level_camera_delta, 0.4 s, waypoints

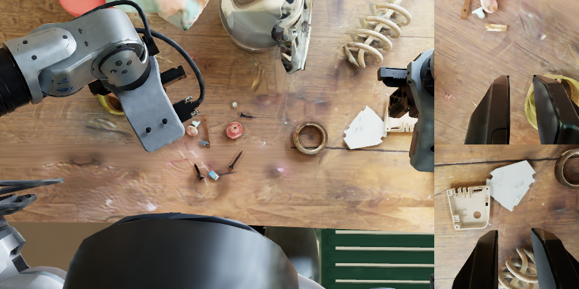R 215 563 65, -1 98 -19, -100 0 9, 19. L -91 621 84, 10 97 -20, -89 -1 -45, 15. Camera 705, -1 100 4, 100 1 0

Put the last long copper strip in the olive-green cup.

R500500500500500500499 L565548486524543507501
